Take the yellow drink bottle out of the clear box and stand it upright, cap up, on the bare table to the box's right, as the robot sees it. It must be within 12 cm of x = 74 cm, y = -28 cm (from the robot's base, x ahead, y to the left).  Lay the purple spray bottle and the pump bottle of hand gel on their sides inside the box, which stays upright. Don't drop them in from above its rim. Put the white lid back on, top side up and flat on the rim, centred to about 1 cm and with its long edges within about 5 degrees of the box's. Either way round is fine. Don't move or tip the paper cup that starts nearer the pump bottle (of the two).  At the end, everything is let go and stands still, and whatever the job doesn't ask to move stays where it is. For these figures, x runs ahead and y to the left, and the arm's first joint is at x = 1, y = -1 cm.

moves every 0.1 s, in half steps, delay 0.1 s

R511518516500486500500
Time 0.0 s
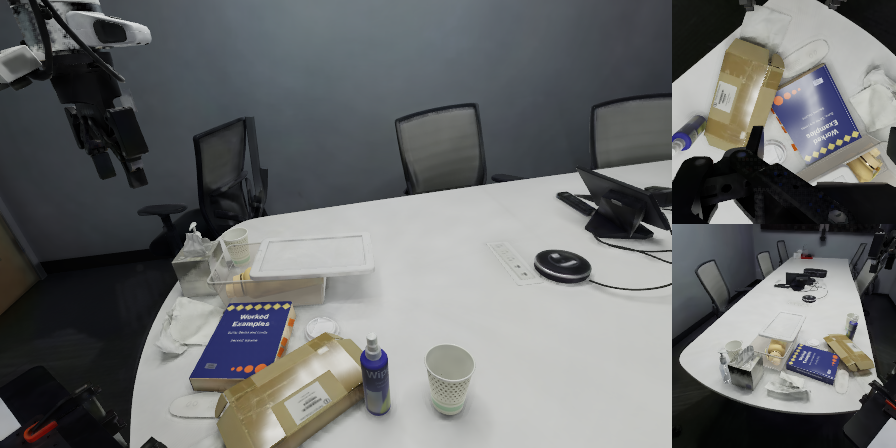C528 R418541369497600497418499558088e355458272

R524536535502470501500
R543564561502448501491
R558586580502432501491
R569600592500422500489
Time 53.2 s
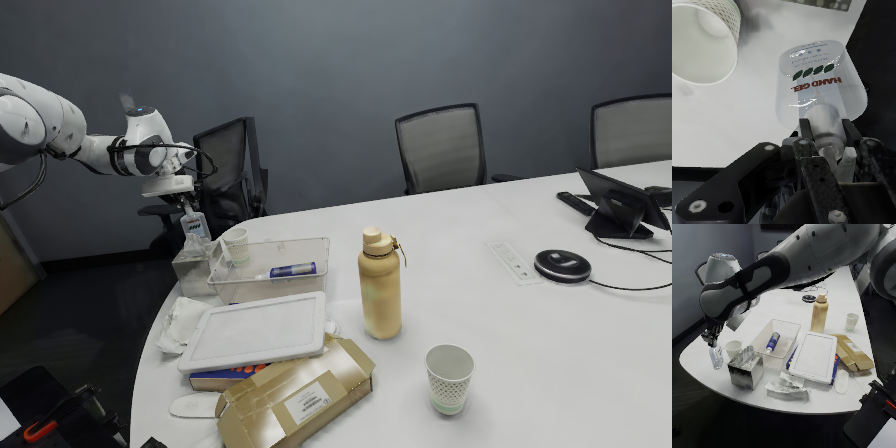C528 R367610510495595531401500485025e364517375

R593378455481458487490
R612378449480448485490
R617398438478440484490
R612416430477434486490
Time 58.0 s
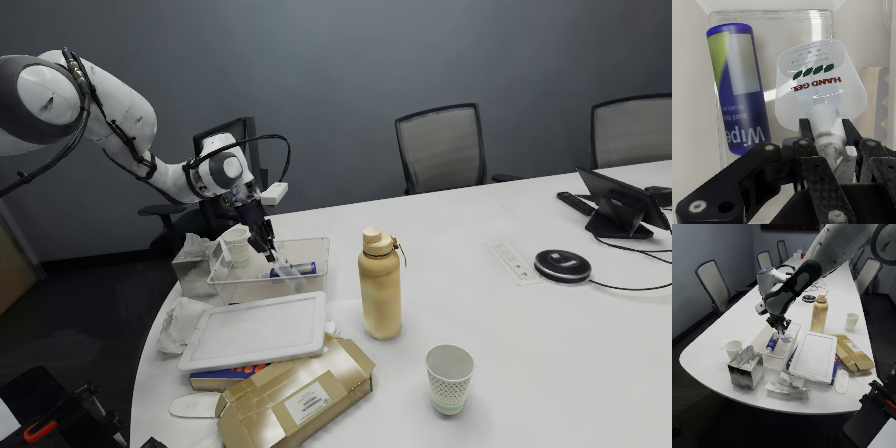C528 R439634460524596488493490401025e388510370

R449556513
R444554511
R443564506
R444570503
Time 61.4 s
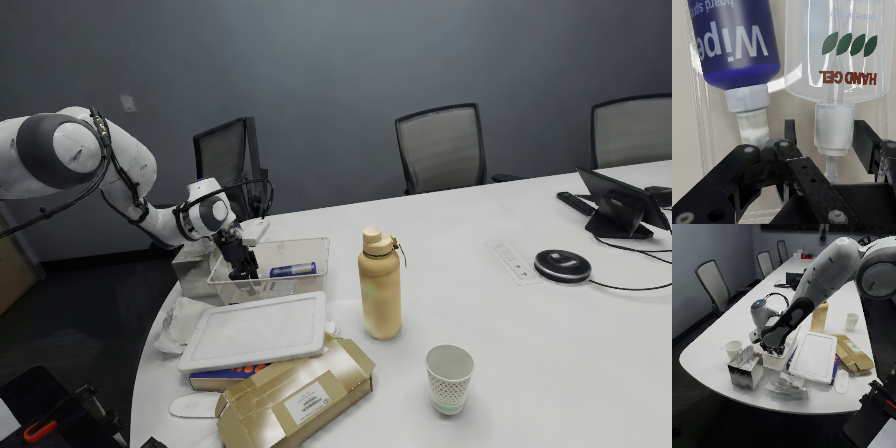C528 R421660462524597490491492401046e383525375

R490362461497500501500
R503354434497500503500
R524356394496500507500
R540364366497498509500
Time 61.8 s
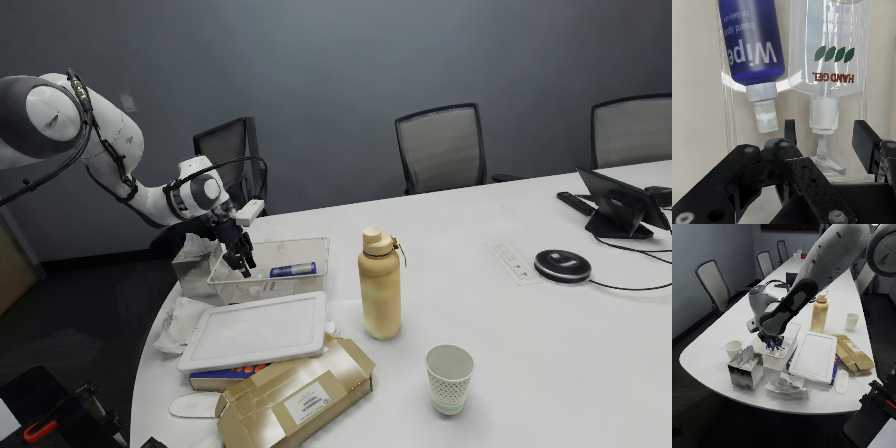C528 R421643462525597492491494401046e383512372

R545390340500496513500
R543414327504492514500
R526456313506492515500
R512486304508490515500
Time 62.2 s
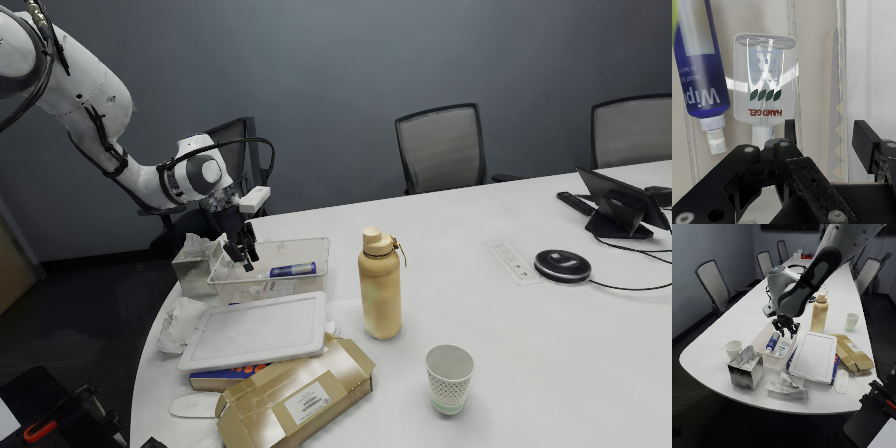C528 R430629444521597492492494401046e387492362

R501506300510490516500
R497514299510490514500
R498506301510490514500
R499496306510490514500
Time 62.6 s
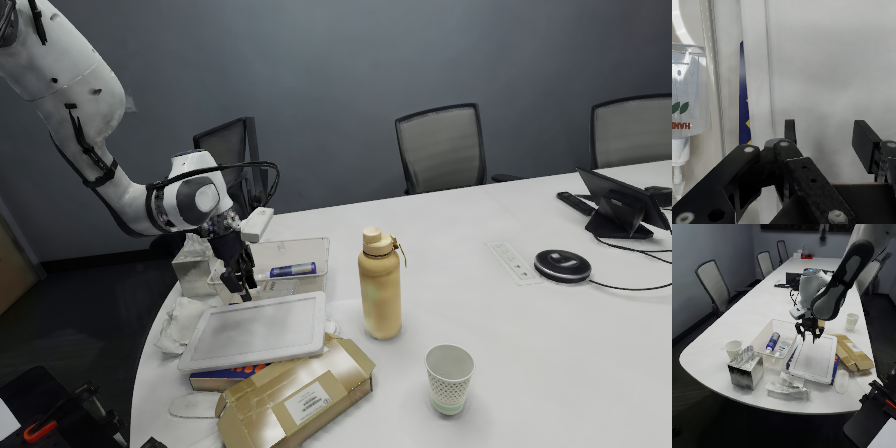C528 R433633417515599496495496400046e393481351

R502498334511492512500
R503506362510492509500
R504518413507494504500
R505530453506496502500
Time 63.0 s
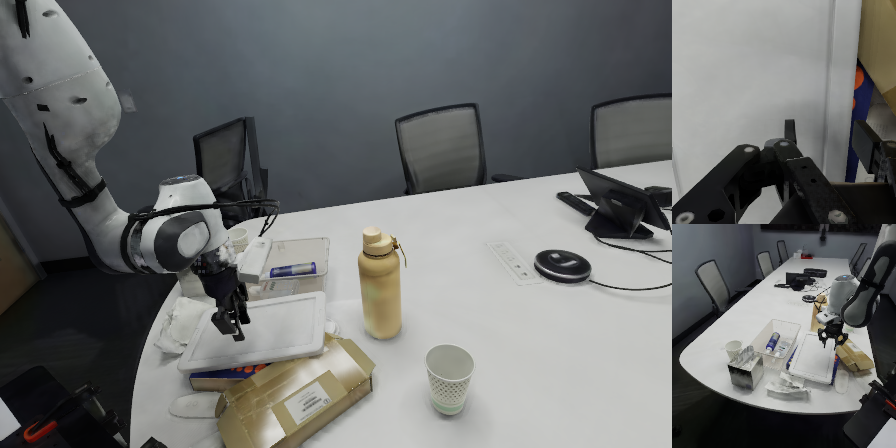C528 R433637392508600499498499400046e399476343

R505520485
R508512501
R511504504
R515500505
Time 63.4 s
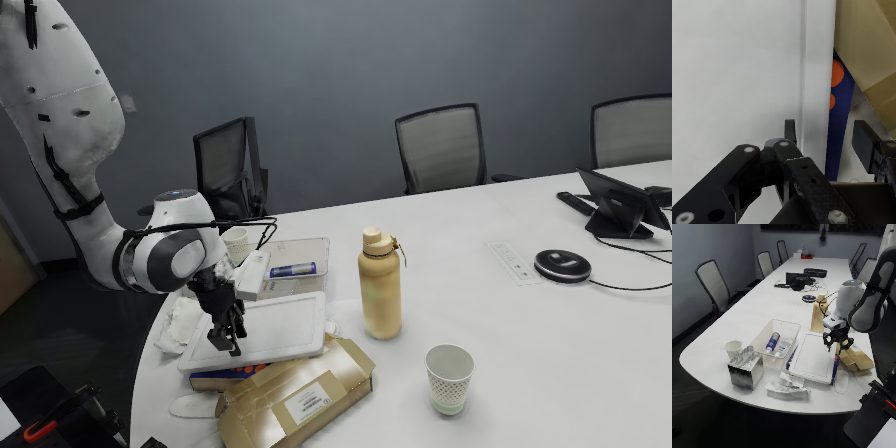C528 R432640387507600500498500400046e401477343

R515498505
R516498503
R514498502
R510500501
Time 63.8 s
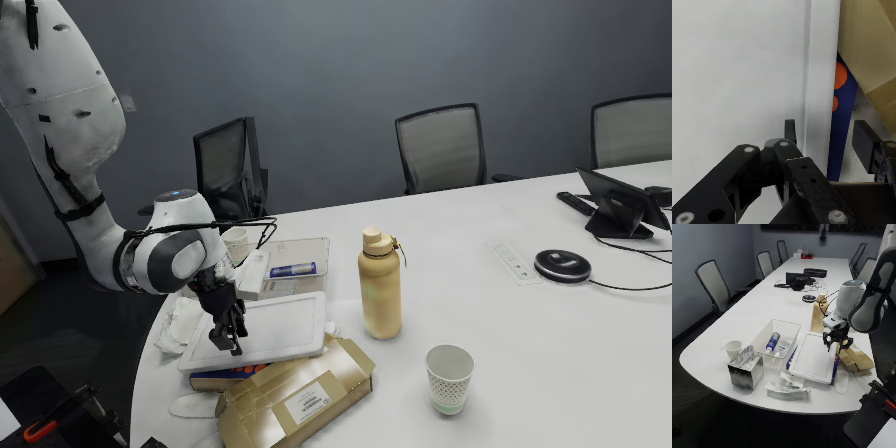C528 R433640388508600501500502400046e401477343

R506500500
hold
hold
hold
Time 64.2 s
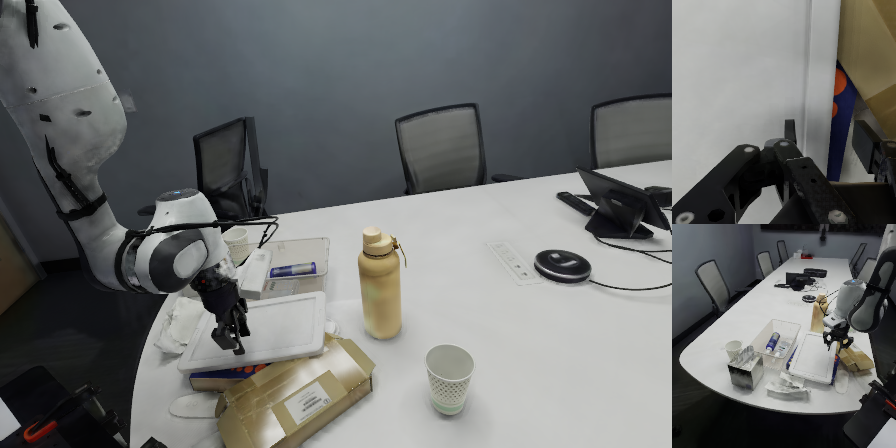C528 R434640388508600502500502400046e402478343

hold
R505518504
R511534506
R511546506
R509552503
R508550503
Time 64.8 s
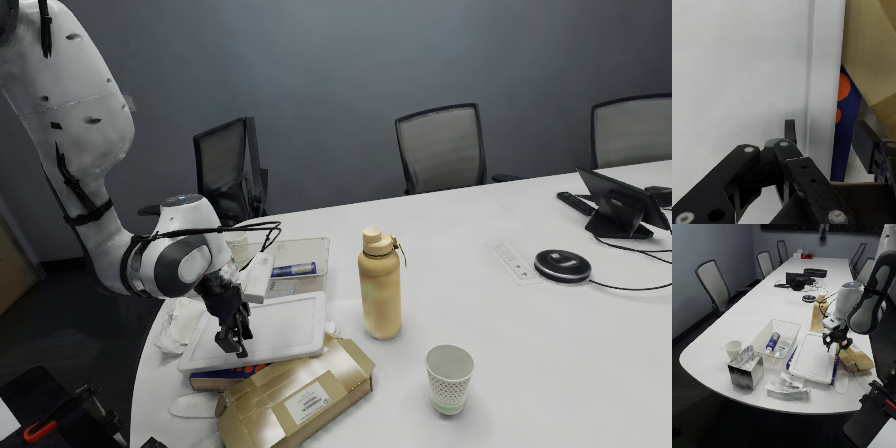C528 R435644388508600502500502400046e403480345

R505544504
R503536503
R500528500
R500518500
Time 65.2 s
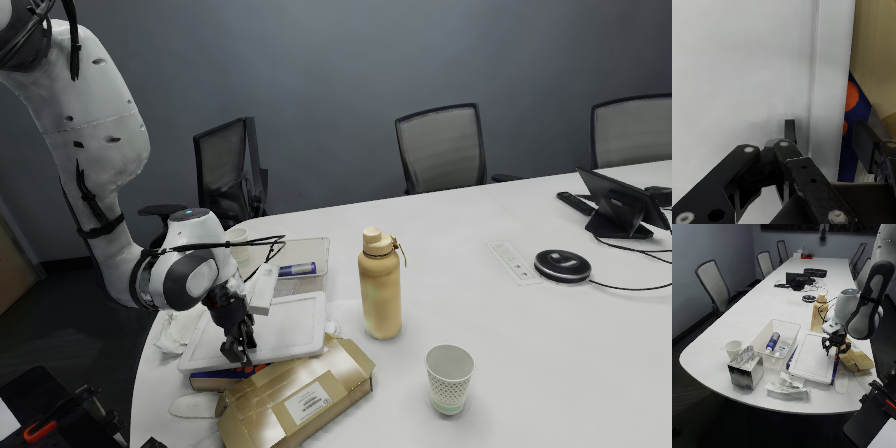C528 R435650388508600502500502400046e405485349

R498510499
R498508499500500500460
R498508499500500500460
R497510497500500500460
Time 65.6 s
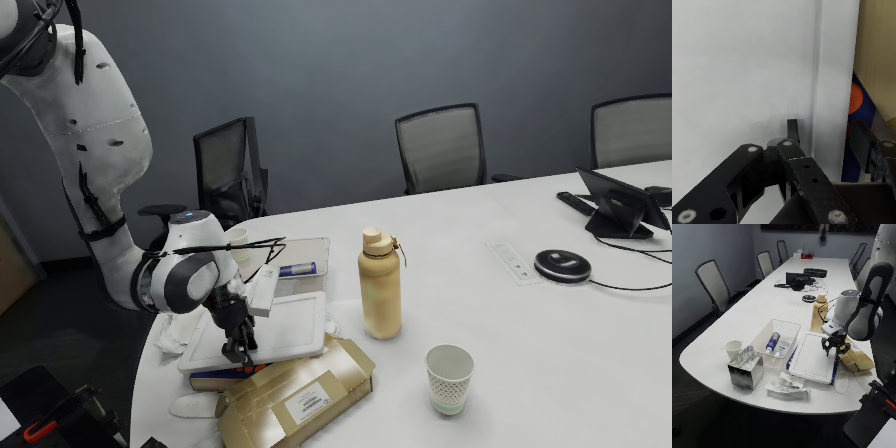C528 R436650389508600503500503400038e406486349

R496512492497500501467
R494510492497500501474
R494510492497500501474
R495486490497500503474
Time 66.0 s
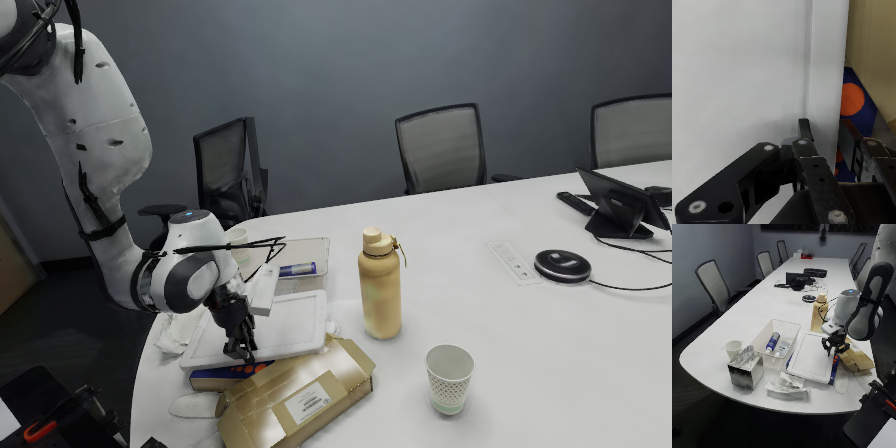C528 R436650389508600503500503400026e406486349

R494464487
R493426483497500508490
R492388479499500510490
R493354477498500512490
R493336470499500510490
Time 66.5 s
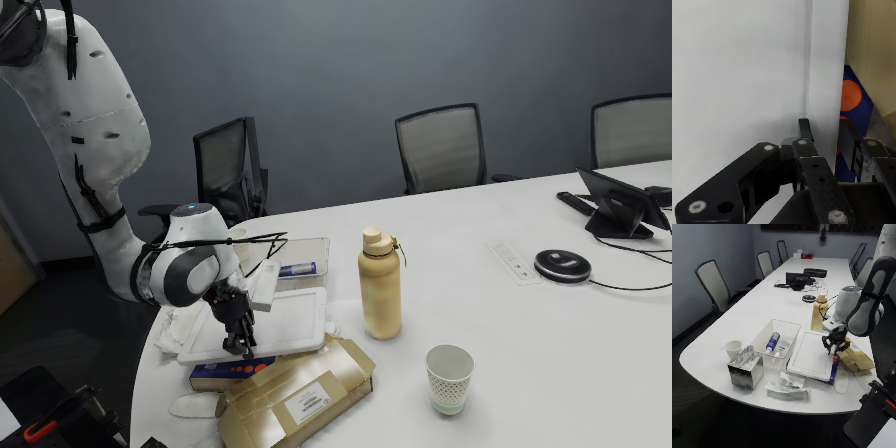C528 R436645389505600504499504400026e407482344

R489342482497500509490
R483356494497500508490
R480388529496500507490
R481416559496500505490
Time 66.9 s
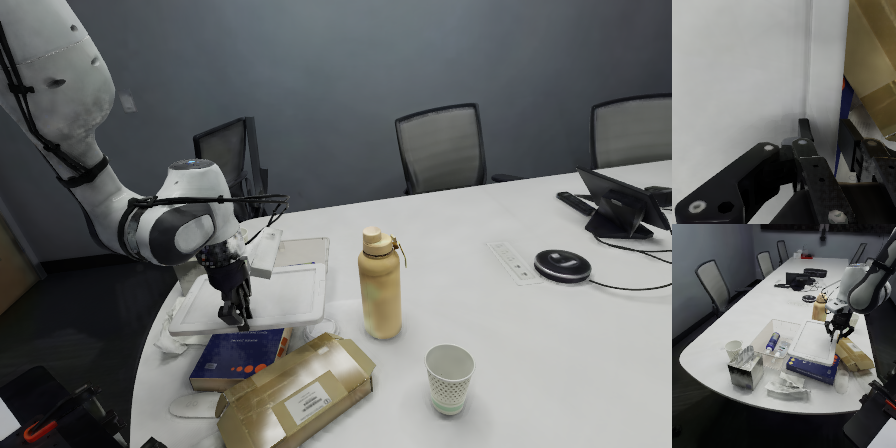C528 R438626391501600505499505400026e405470330

R485446596
R492470626
R495486648
R497498663497504503490
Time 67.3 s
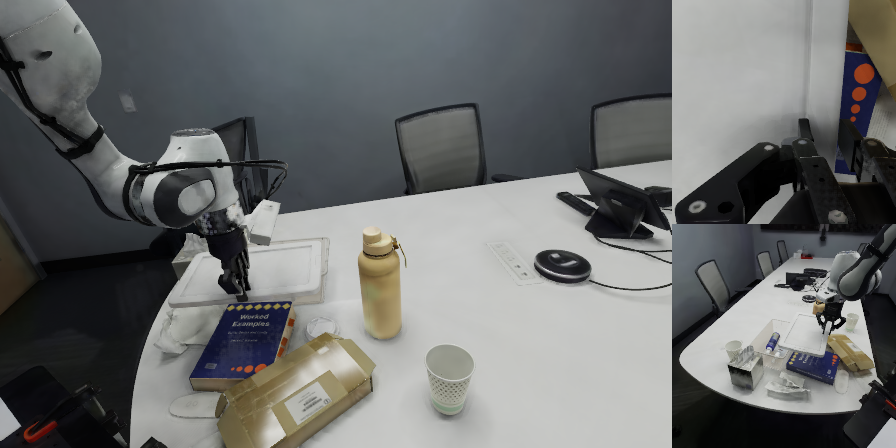C528 R437617404500600505501505400026e402469330

R499512662495504503490
R501518656495504503490
R505530638495504503490
R509538625494504500490
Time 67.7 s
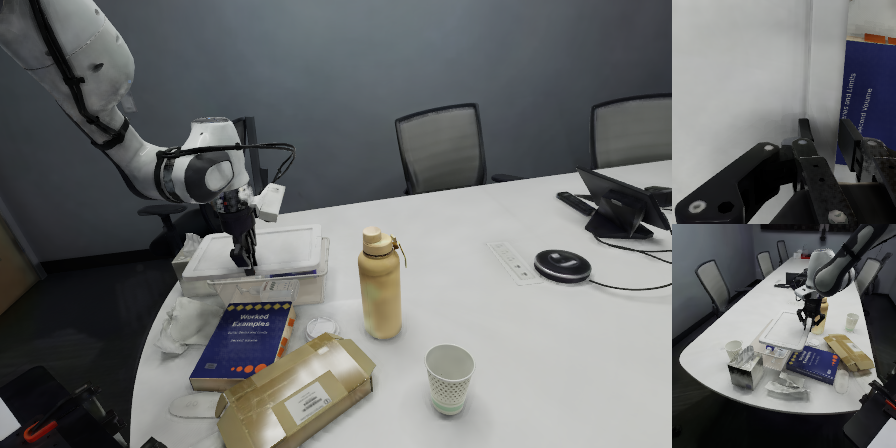C528 R436618427499600506501506400026e404477340

R510542596494506500490
R509542575494506498490
R508528545494504498490
R507512523492504497490
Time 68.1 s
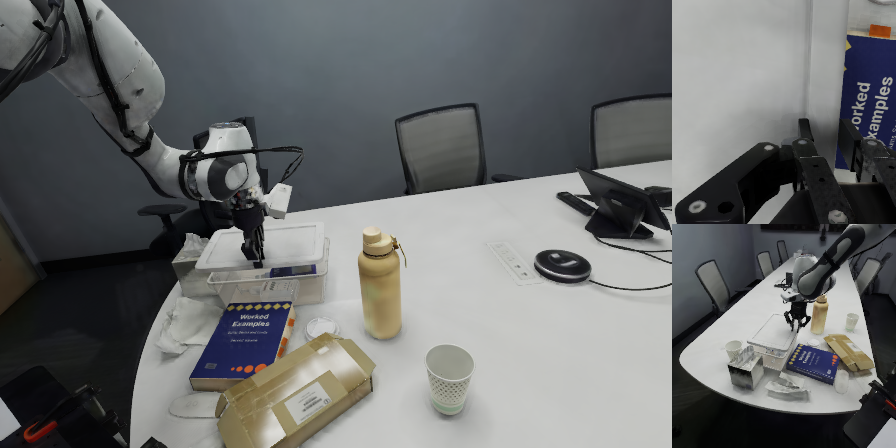C528 R436625441498600506500506400026e407487349

R505498510492504497490
R503490503493504496490
R502488501495504496490
R499488497495504496490
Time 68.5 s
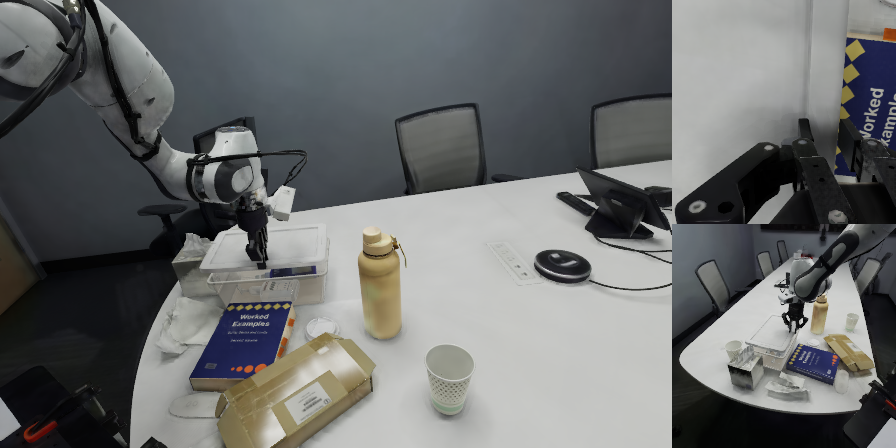C528 R437627443498600505500505400026e408490351

R497490497494502498490
R497492495
R499494496
R501494496
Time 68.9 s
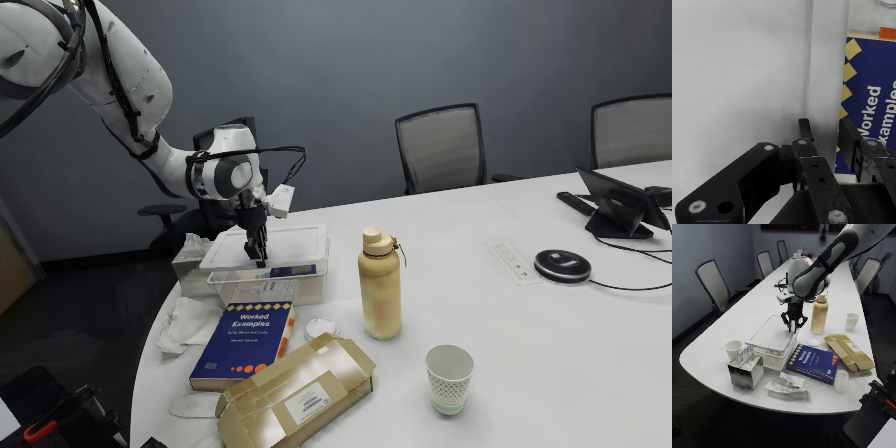C528 R437626444499600503499503400026e408490352

R501496496
R501496496
R499496497
R499496497
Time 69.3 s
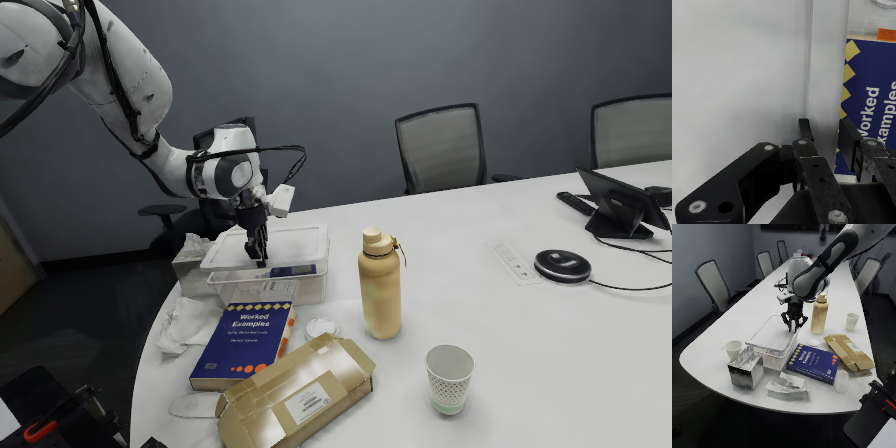C528 R437626443499600503499503400026e408490352

R499498497
R497498497
R497500497
R497500497
R497500497
R497500497
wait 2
